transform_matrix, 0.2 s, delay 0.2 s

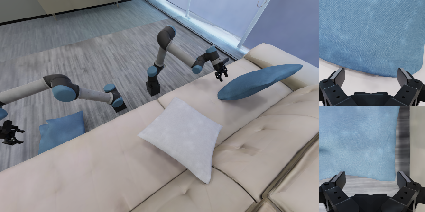R 173 -972 385, 0 14 -99, 100 -3 0, 85. L 579 688 508, 76 18 -62, 23 -97 1, 85. Camera 932 -208 1243, -46 27 -85, 51 86 0
right matrix: 0.034 0.999 0.005 0.173 0.990 -0.035 0.139 -0.972 0.139 0.000 -0.990 0.385; gripper: 0.085
left matrix: 0.607 0.231 0.760 0.579 0.149 -0.973 0.176 0.688 0.781 0.007 -0.625 0.508; gripper: 0.085

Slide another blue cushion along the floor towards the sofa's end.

right matrix: 0.035 0.999 0.003 0.142 0.990 -0.035 0.137 -1.073 0.137 -0.002 -0.991 0.264
left matrix: 0.682 0.073 0.728 0.579 0.065 -0.997 0.039 0.542 0.728 0.021 -0.685 0.565
